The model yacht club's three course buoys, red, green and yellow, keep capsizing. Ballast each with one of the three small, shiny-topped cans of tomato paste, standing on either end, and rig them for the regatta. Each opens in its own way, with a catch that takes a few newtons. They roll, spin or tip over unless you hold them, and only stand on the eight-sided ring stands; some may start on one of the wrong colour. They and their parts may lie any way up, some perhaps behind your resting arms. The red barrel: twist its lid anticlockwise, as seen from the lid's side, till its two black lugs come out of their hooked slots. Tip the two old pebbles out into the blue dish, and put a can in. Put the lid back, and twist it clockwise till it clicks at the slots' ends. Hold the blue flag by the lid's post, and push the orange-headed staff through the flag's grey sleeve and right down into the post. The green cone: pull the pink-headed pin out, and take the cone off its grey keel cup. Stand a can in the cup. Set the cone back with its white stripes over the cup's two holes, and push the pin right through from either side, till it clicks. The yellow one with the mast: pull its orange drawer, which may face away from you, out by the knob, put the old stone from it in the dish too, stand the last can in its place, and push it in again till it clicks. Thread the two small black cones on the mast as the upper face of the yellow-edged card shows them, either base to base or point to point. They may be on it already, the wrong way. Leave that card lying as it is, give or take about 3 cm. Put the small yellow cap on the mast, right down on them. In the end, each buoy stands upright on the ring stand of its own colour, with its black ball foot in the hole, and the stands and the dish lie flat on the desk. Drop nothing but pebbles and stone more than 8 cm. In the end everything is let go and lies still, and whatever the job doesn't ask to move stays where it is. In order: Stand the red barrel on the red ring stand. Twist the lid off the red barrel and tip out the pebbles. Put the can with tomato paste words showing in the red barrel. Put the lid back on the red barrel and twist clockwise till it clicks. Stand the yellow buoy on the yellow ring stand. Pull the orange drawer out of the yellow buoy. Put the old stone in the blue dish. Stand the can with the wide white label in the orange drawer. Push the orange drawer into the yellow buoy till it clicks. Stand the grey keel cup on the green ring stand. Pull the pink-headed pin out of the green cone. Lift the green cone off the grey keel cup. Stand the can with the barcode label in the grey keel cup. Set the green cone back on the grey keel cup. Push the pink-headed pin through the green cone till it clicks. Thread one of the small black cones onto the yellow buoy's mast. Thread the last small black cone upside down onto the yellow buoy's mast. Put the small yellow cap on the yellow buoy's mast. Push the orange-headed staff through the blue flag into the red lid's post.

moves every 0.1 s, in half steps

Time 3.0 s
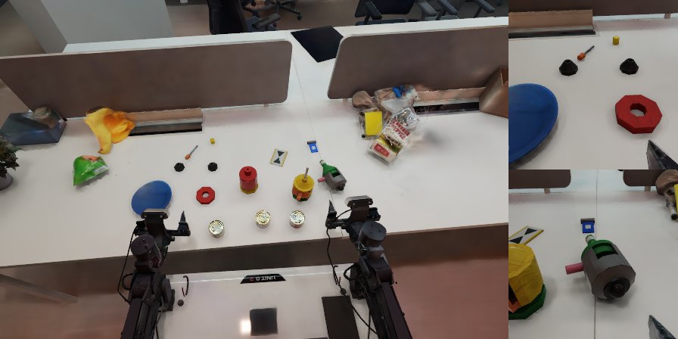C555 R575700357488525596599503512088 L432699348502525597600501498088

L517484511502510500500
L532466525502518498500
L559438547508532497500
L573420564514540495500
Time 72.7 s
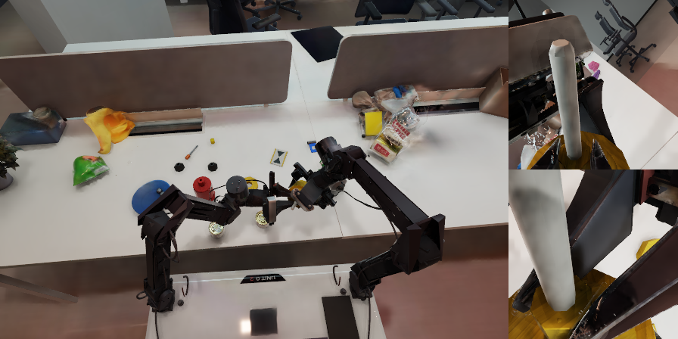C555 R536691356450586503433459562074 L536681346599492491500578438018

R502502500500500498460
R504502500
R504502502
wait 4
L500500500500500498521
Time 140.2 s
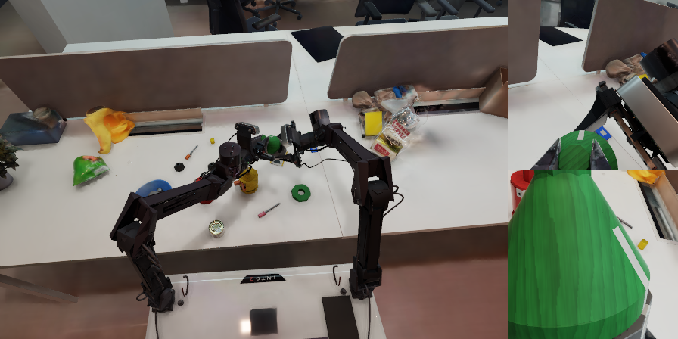C555 R518689403410543506493472596068 L512665398557512582582478446018

L485470489
L474470476498500502490
R504504504 L469472465
R506506504 L455492438494500506490
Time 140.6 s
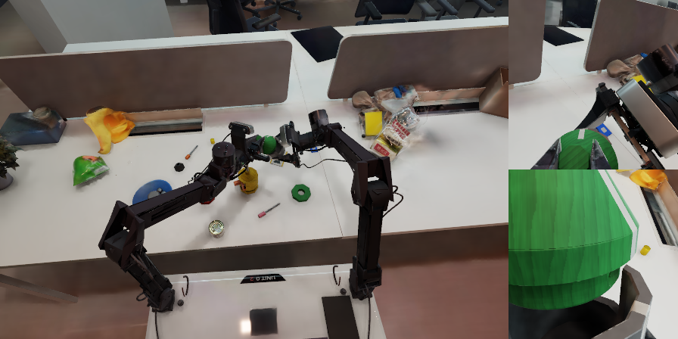C555 R517689403409542505492472596068 L507661393556514582582478447018

R506506506 L444510417491500509490
R500504502 L435526403489502515490
L434540400487502517490
L444576417484502525490
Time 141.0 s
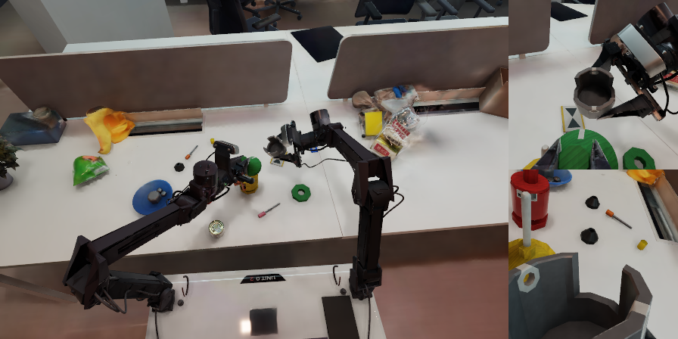C555 R518689403410543506493472596068 L495668375555525579583481448018

L459604435482502531490
L470628453481502537490
L475630462481502537490
L478618470483502533490
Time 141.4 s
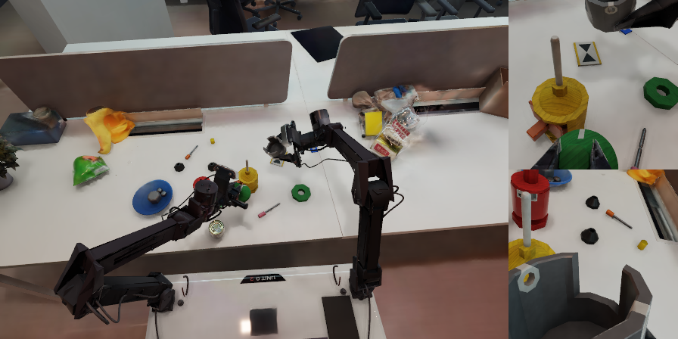C555 R518689403410543506493472596068 L489691365549547574585492449018

L482612473486502531490
L487586483492502519490
L493564491497500510490
L500534502
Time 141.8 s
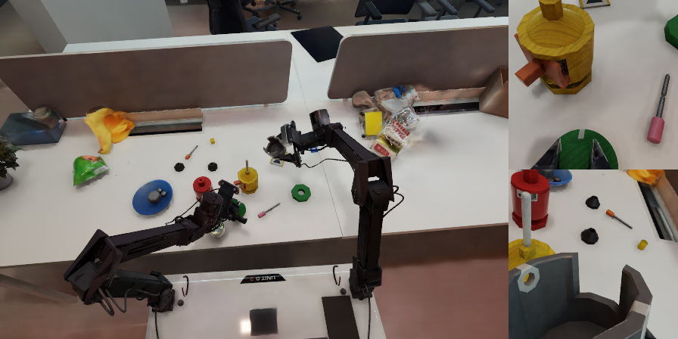C555 R518689403410543506493472596068 L486709361543558569585499448018

L502520506
L504506506
hold
hold
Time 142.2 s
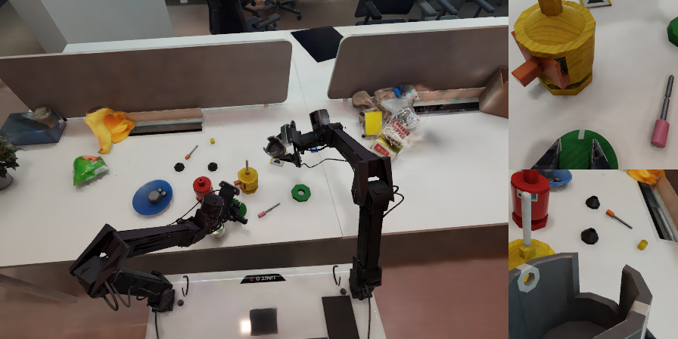C555 R518689403410543506493472596068 L487710362543557570586499448018

hold
L498502498500500502521
L498500498500500502521
L498502500500500502517
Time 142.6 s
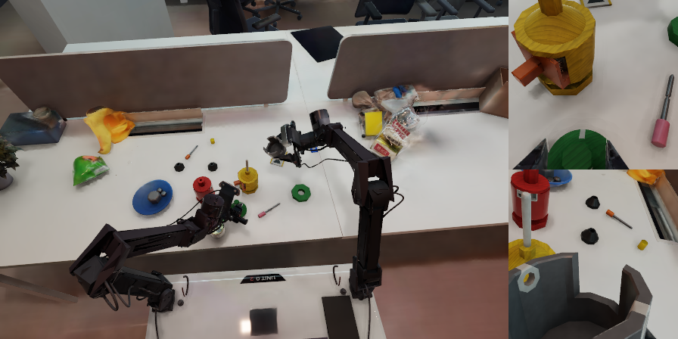C555 R518689403410543506493472596068 L487710362543557570586499448036

hold
hold
hold
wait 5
L487486481
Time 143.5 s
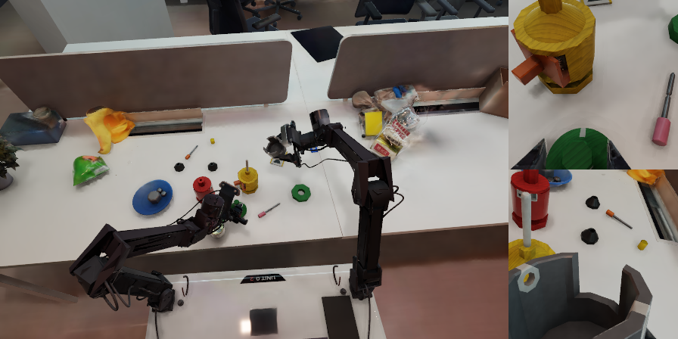C555 R518689403410543506493472596068 L487710362543557570585500448037

L475474460498500502500
L453484434485500509537
L434506417473500516537
L419528403460500523524
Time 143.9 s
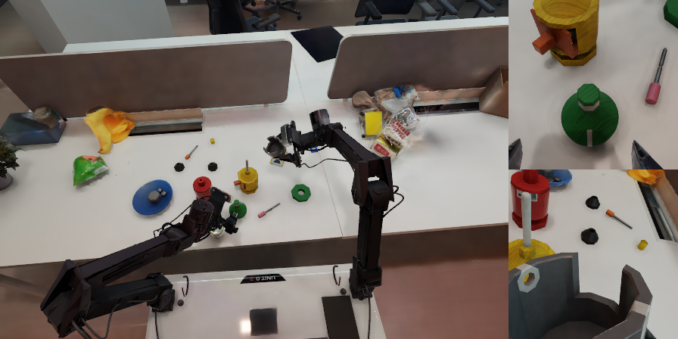C555 R518689403410543506493472596068 L477706350539565566585501448071

L416538397454500524506
L433532414460500521500
L451522436471500516500
L477512466483500507500
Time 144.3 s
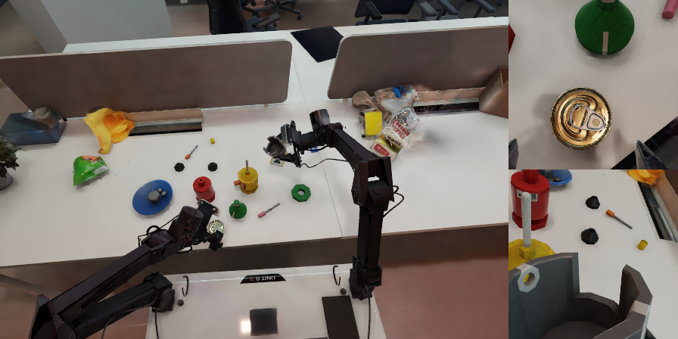C555 R518689403410543506493472596068 L465711336529581551586501449074

L493504485492500501500
L502498496
L504498498
L504498498
L504498498
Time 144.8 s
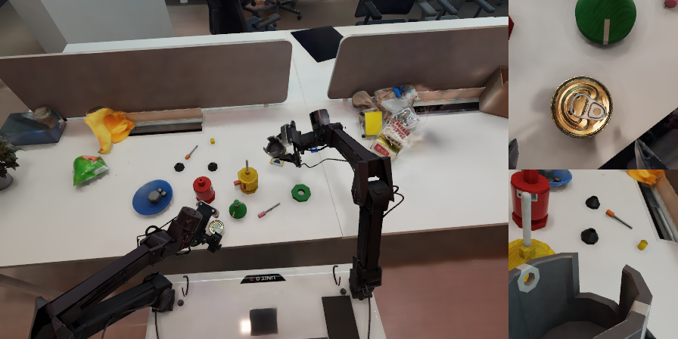C555 R518689403410543506493472596068 L465711335529582549586500449074

hold
hold
hold
L507518513
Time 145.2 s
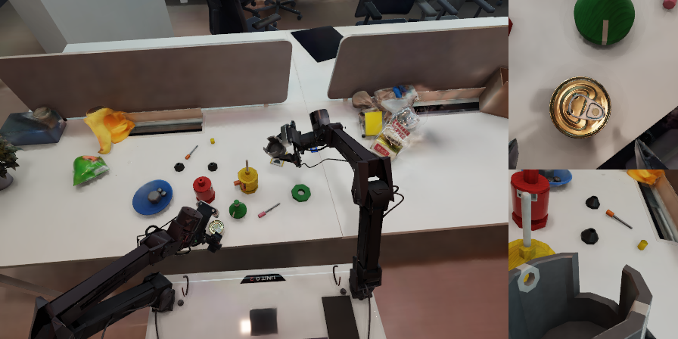C555 R518689403410543506493472596068 L465711335529582549586500449074

L514536525502502500500
L520544532
L520542532
L518532527
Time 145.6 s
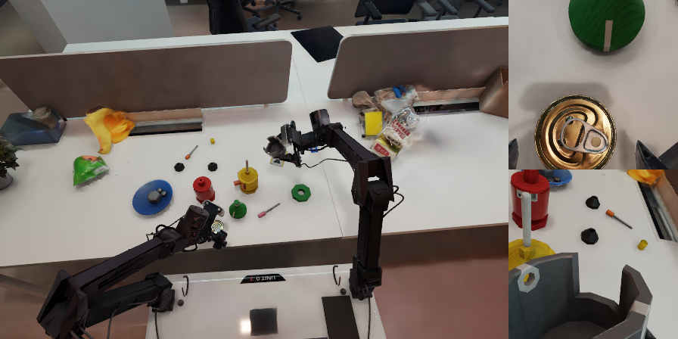C555 R518689403410543506493472596068 L468719339529583548586500449074

L512524521
L507512511
L504506504
hold
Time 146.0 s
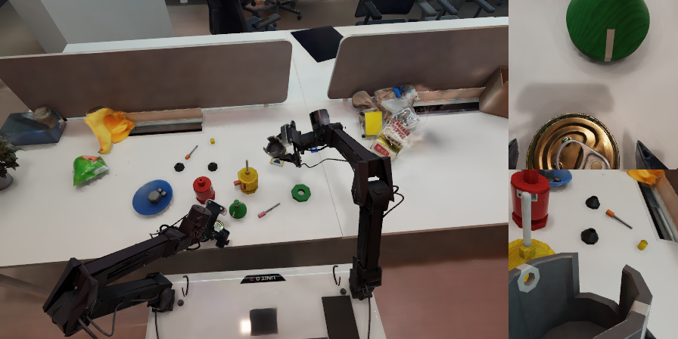C555 R518689403410543506493472596068 L469721342530582549586500449074

hold
L498502500500500500460
L498502498500500500460
L500502498500500500460
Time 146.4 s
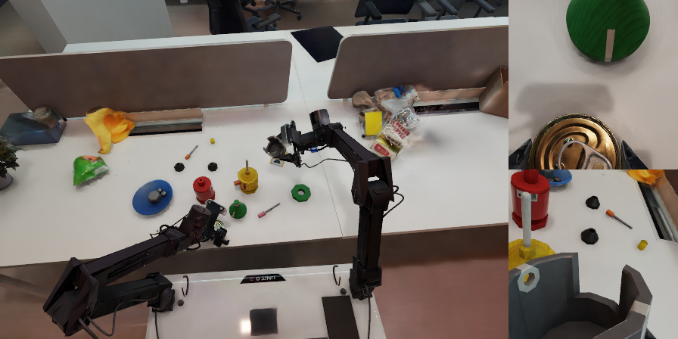C555 R518689403410543506493472596068 L469721342530582549586499449054

L500502500500500500460
L498502500500500500460
L498502498500500502460
hold
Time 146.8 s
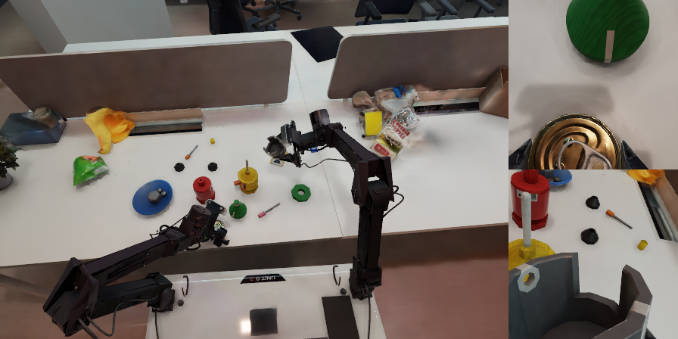C555 R518689403410543506493472596068 L469721342530581550586499449054

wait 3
L500478498
L500454498
L519430514507502492490
L538418527513506485490
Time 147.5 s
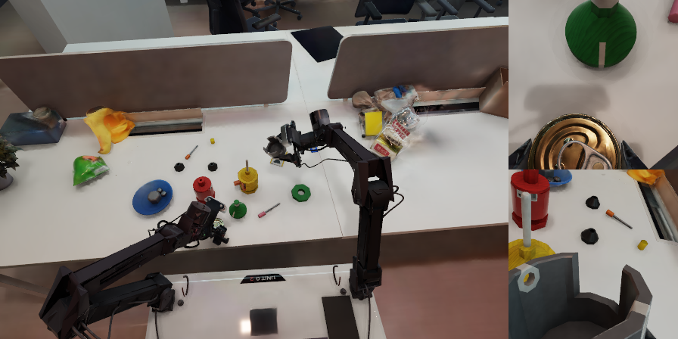C555 R518689403410543506493472596068 L470714342531581549585499447054

L565404539520510477490
L587392545524514472490
R494504477498496500490 L598380552529516466490
R486510455494492500490 L600374554531516464490
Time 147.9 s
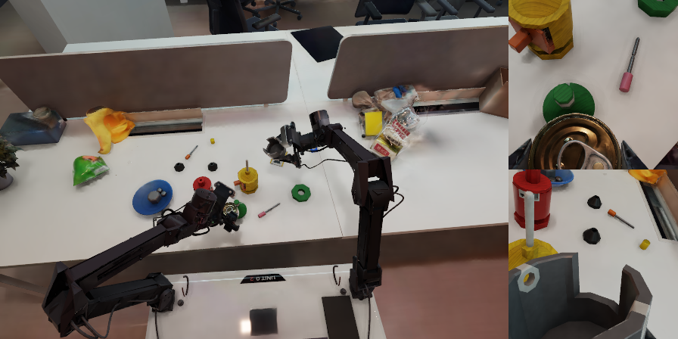C555 R517690401410543505492474596068 L485697350546569555580495440054

R474516420492484499490 L596378554529516464490
R466514397492480499490 L592380549529516466490
R463516383490478499490 L571402538524512472490
R461516379488476501490 L554420528520510477490
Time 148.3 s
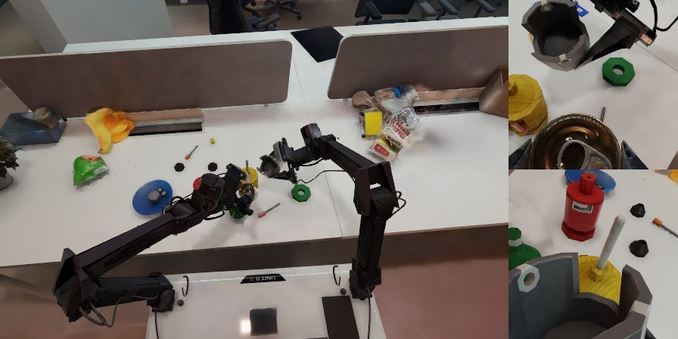C555 R512694385411545493482480596068 L498682356560554559574491433054

R465516387488478501490 L531448518513506485490
R468514395490478501490 L517466511509504491490
R476508420494484504490 L509474507507502492490
R482502442496488504490 L508474507506502494490
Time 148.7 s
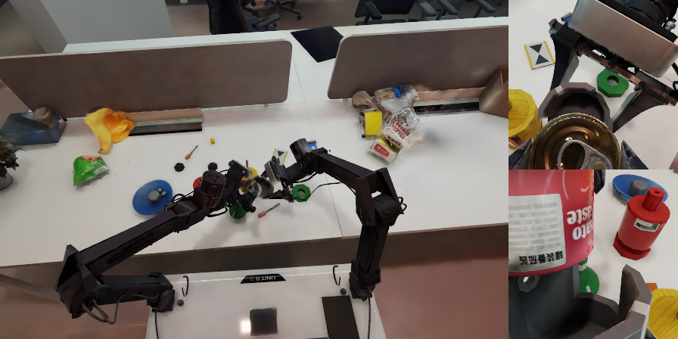C555 R505698365414546478469487594068 L501680358563551559572490431054

R492496471498494504490 L508472507507500492490
R497494488 L508474507507500492490
R500494494 L506480504504500494490
R500494494 L504486502
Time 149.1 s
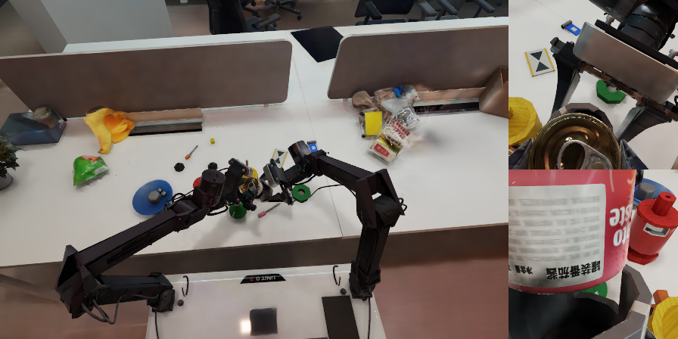C555 R505698363414545477468487594068 L501677359564548560572490431054

R500494494 L502492500
R500494494 L502496500
R500496496
hold
